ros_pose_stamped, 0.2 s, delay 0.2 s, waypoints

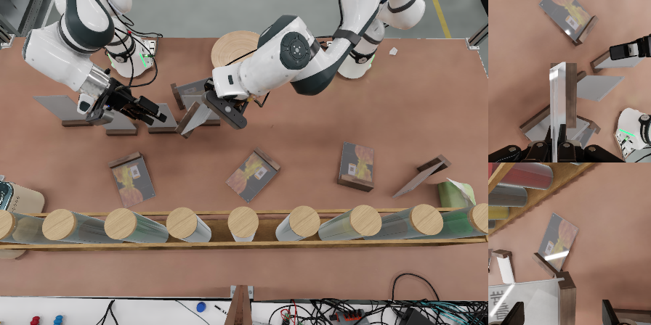R 460 -255 312, 14 63 -77, -23 -73 -64, 76. L 442 -77 375, -19 -55 -82, -39 -72 57, 7. Camera 874 19 1046, -35 0 -94, -1 100 0
right_pose: {position: {x: 0.4595, y: -0.2552, z: 0.3116}, orientation: {x: -0.931, y: 0.133, z: -0.025, w: 0.340}}
right_gripper: {position: 0.0763}
left_pose: {position: {x: 0.4418, y: -0.0775, z: 0.3745}, orientation: {x: 0.928, y: -0.217, z: -0.030, w: 0.302}}
left_gripper: {position: 0.0073}

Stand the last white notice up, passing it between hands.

right_pose: {position: {x: 0.4634, y: -0.3212, z: 0.2951}, orientation: {x: -0.935, y: 0.190, z: -0.020, w: 0.300}}
right_gripper: {position: 0.0765}
left_pose: {position: {x: 0.4279, y: -0.0863, z: 0.3509}, orientation: {x: 0.906, y: -0.338, z: -0.022, w: 0.254}}
left_gripper: {position: 0.0000}
